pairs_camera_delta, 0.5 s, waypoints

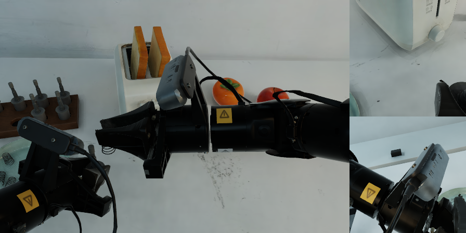R -84 19 376, -99 4 16, 11 -57 82, 14. L -125 82 459, 37 -14 92, 90 32 -31, 26. Camera 507, 2 -73 -68

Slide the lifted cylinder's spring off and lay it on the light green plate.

R: position x=-20 y=-4 z=+17 rotation rx=-14.4 ry=+1.4 rz=+3.2 grip=-4 | L: position x=-73 y=-19 z=+40 rotation rx=-1.9 ry=-10.5 rz=-9.1 grip=-26
